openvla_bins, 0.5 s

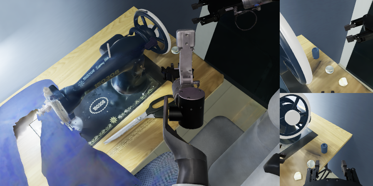R 178 -249 875, -88 16 45, 7 -89 44, 51. L 111 -80 867, -1 -46 89, 100 -6 -2, 14. Camera 783, 0 -45 -89

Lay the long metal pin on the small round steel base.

128 128 128 128 128 128 188 78 179 103 116 133 145 49
